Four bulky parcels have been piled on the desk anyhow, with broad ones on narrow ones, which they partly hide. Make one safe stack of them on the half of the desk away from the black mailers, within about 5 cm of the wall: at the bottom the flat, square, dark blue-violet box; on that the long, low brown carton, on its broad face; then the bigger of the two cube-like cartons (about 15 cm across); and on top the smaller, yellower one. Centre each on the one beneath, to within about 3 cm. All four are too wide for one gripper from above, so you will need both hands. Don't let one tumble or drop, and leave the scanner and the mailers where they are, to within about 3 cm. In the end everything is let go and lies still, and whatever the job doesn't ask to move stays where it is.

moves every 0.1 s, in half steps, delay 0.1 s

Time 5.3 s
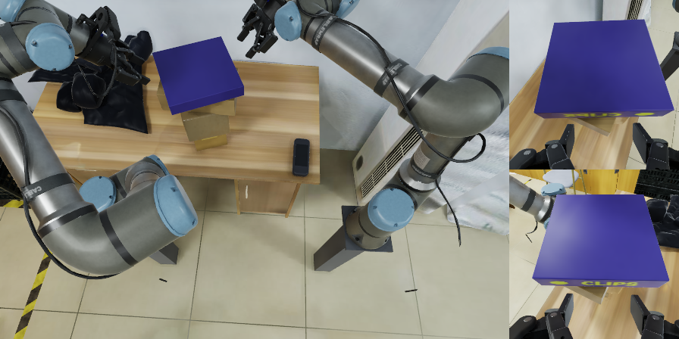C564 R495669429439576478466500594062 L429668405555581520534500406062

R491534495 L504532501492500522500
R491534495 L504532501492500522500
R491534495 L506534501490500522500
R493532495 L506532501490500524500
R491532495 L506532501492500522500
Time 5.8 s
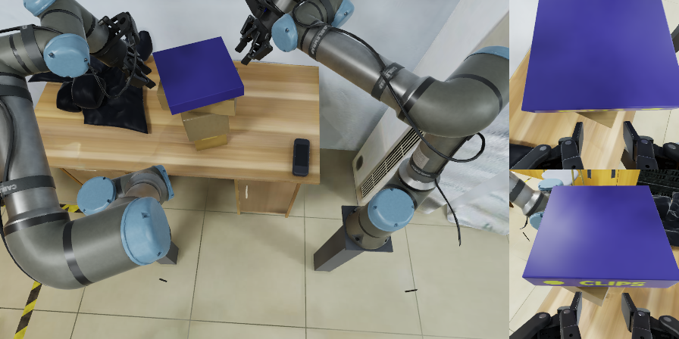C564 R493676428439576478466500594050 L430675405540590515534500406050

R491530495 L504530501491500520500
R491522497 L504522501494500513500
R491518495 L507518503496500511500
R487516494 L511514504497500509500
R487516494 L511516504495500509500
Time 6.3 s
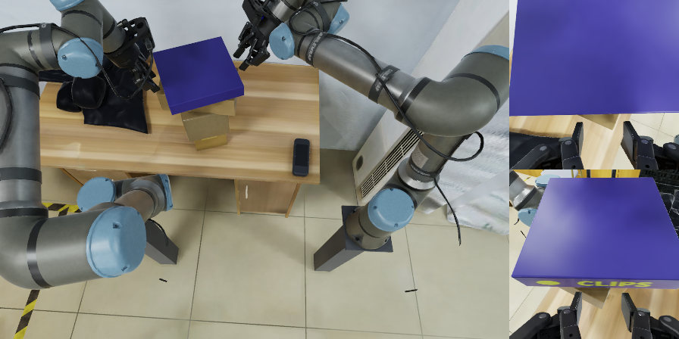C564 R492680427439576478466500594050 L432680406529595511533500406050

R487510494 L511510502
R487506494 L511504504
R489502494 L511502504
R491502495 L507502505
R493500495 L505500503
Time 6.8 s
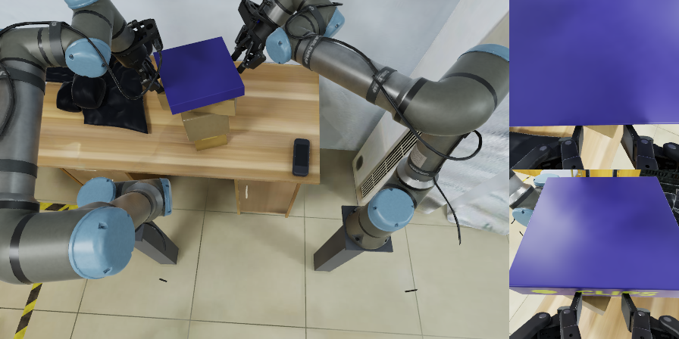C564 R489682426439577478466500594050 L434681406526596509534500406050

R491498495 L504498501
R493494495 L504496501
R493492495 L504494501
R495482495 L504484501
R493474495 L504476501
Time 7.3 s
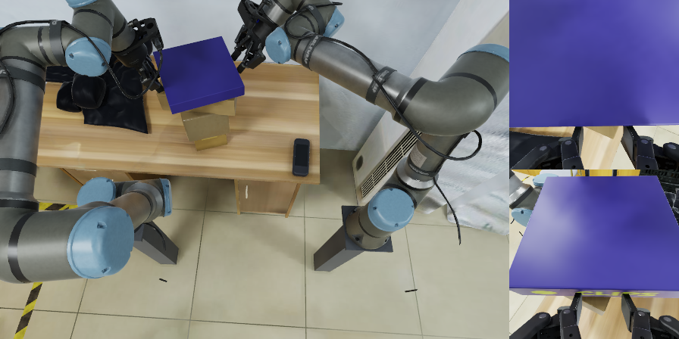C564 R489682426440577478467500594050 L434681406525596509534500406050

R495466495 L504470499
R495466495 L504472499
R495474495 L504482499
R493486495 L504492501
R495494495
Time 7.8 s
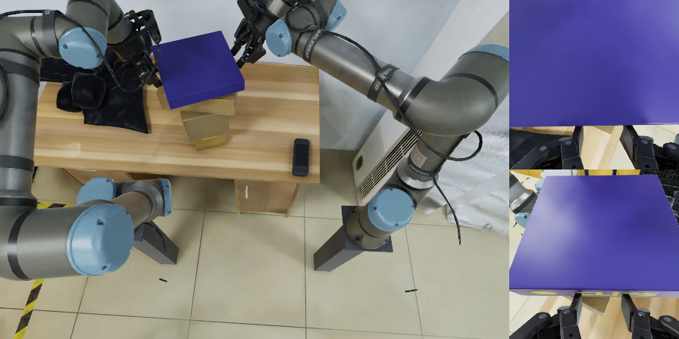C564 R489677426440577478467500594050 L434675406525596509534500406050

R495496495
R495496495
R495496495
R495496495
R495496495
R495496495
R495496495
R495496495
R495496495
R495496495
R496494499 L505500503
R498494500 L503498508
R499492508500502502500 L507496517
R502494512 L508496523500502498500
R503492520 L511494529500504498500
R504490522500502500500 L509494531
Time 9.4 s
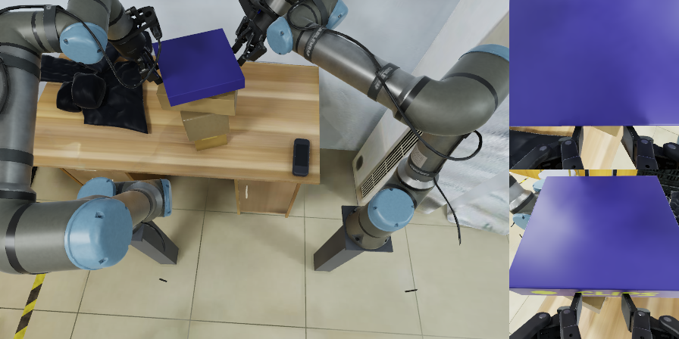C564 R490676428439577479468500595050 L435675409525596509533500406050

R504490522 L512492533502504498500
R504492522500504500500 L512494533502504498500
R506492521 L512492533500506498500
R506492521500504502500 L512494533
R505492519 L512494533500504500500
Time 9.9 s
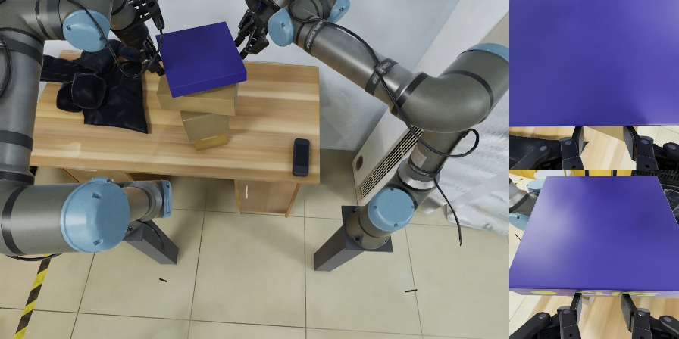C564 R492674434439577481470500596050 L436673416526596508530500405050

R503492520498504500500 L511496531500504500500
R503492520498504500500 L509494531500506500500
R503492520 L510494533500506498500
R505494519500504502500 L510494533
R503494520 L512496533500504498500
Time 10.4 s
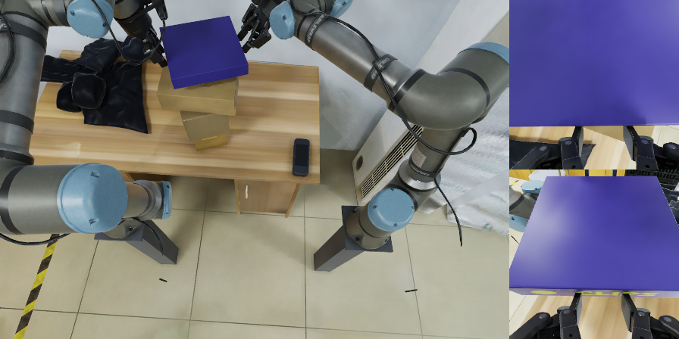C564 R494673439438577483474500596050 L438672423526596507527500404050

R503494518500504502500 L512496533500506500500
R503494520500504500500 L512496533500508500500
R503494518500506500500 L510496533502506498500
R503494520 L509496531502506498500
R505496519500504502500 L512498533
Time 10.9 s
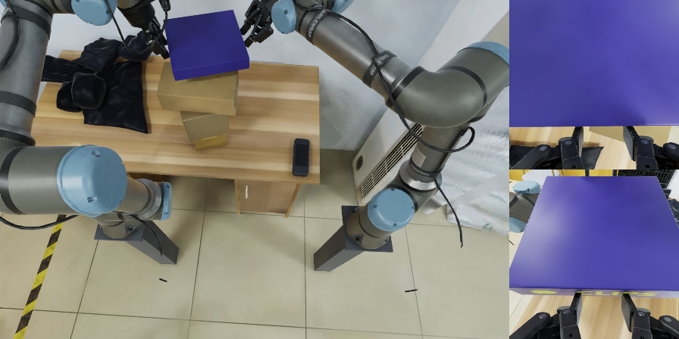C564 R496672443438577486477500597050 L439671430526596506523500403050

R503496520500504502500 L512498533500506500500
R503498518500506502500 L512500533500506498500
R503498518 L510498533500508498500
R503496520500504500500 L512498533500506498500
R503496520500504500500 L512498533500506500500
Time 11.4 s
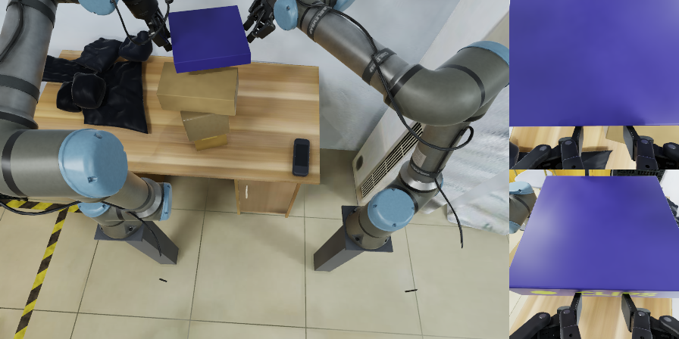C564 R498671448437577488481500598050 L441670437527596506519500402050

R503498518498506500500 L511500531500506500500
R503498518 L511500531500506498500
R503498518500506502500 L510502533500506498500
R503498518 L512502533500506498500
R503498518500506502500 L512502533500508500500
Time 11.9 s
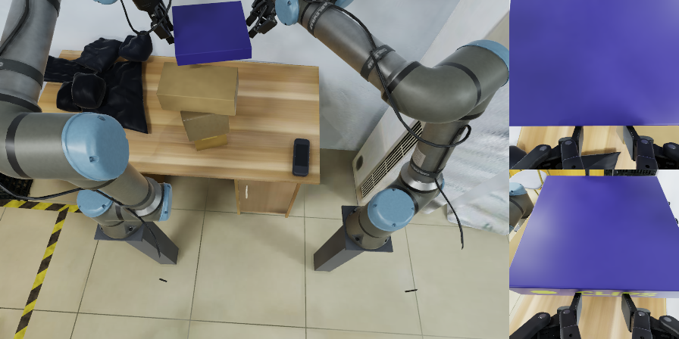C564 R500671453437577491486500599050 L442670444527596504515500401050

R503496518500504502500 L514500532500506498500
R503500518500506500500 L512502533500506498500
R503498518 L511502531498506498500
R503500520500506500500 L511504531500508500500
R503502518 L513504530500508500500
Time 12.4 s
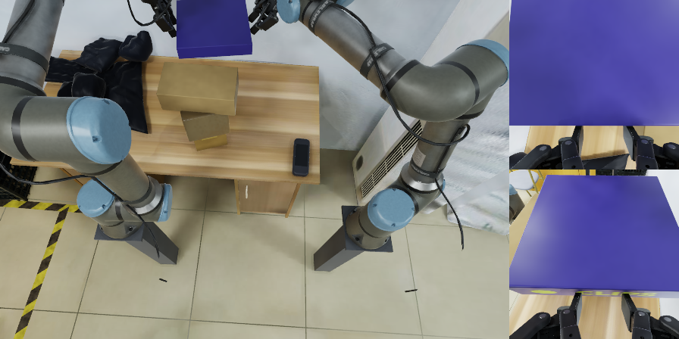C564 R502671457437577494490500599050 L444670452527596503511500401050

R501504518498506502500 L511506531500506500500
R503506518 L513506530500506498500
R501506518500504502500 L511510529
R501508518500504502500 L513512528500506498500
R501512516500506500500 L513516528
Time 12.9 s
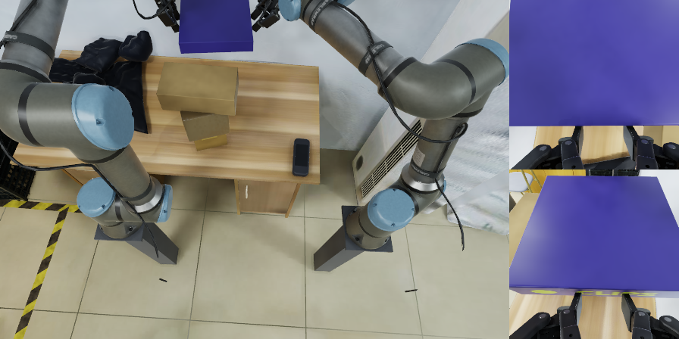C564 R503672462436577496494500600050 L445672458527596502507500400050

R503518516 L513520526500506498500
R500520514500504500500 L512522524500506498500
R500524512 L512524522500506498500
R500526510 L512526520
R500526510500502502500 L511528516500504500500
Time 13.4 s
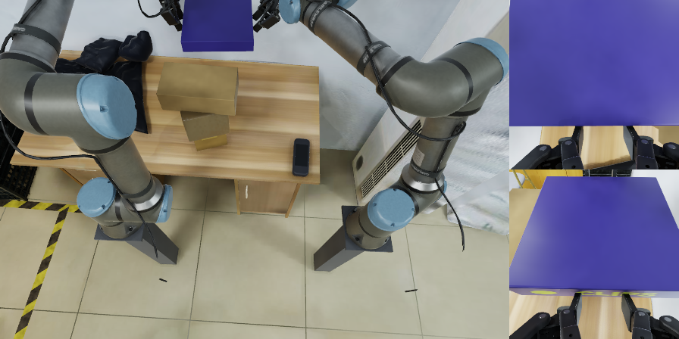C564 R505676466436577498498500600050 L447676464527596501503500400050

R499528508 L509530515
R497530505 L508532511
R497530505 L508534509
R497530505500500500500 L508534509498502498500
R497530505 L508534509
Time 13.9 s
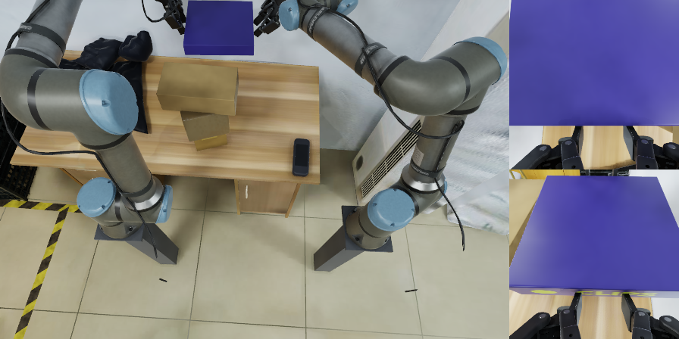C564 R505683468436577499499500600050 L447682467527596501502501400050

R496532503 L507534507
R496532503500502500500 L507536507500502498500
R499532504 L510536509
R499530504 L510534509
R497532505 L509534507500504500500
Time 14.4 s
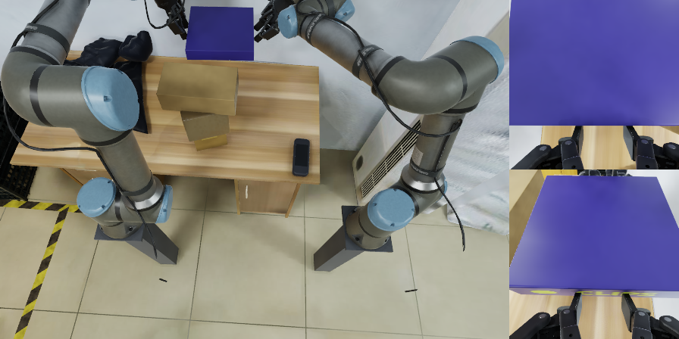C564 R506690469436577500501500600050 L448689469527596501501500400050

R496532503 L507534507
R496532503500500502500 L507534507
R496530503 L507534507
R497530505498502502500 L507536507
R497530505 L507536507498502498500
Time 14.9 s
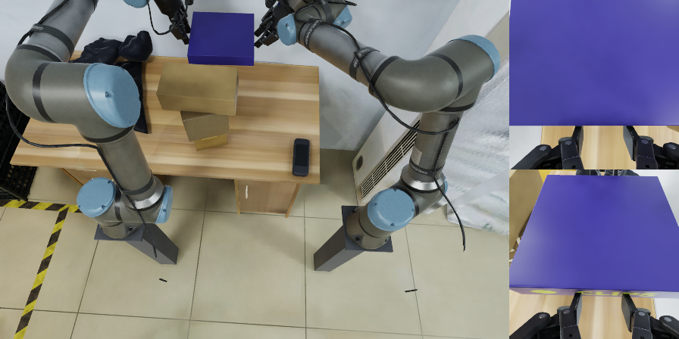C564 R506697471436577501501500600050 L448696471527596501500501400050

R497530505 L507534507
R496532503 L509534507
R496530503 L509534507
R498532502500500500500 L509534507500504498500
R497530505 L509534507
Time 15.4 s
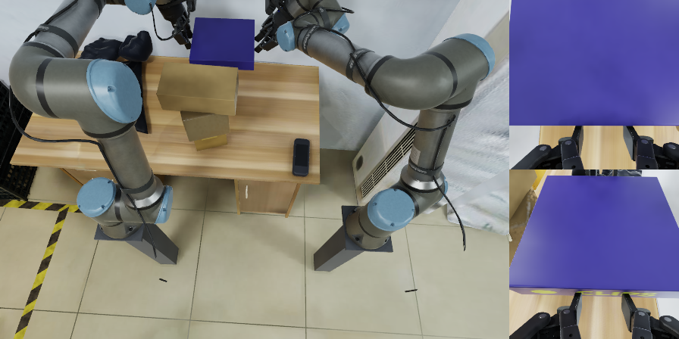C564 R507704472436577501502500600050 L449703473527596500499500400050

R499532504500502500500 L509534507
R497530505 L507534507
R498532502 L509536507
R497530505 L507536507
R497532505 L509536507
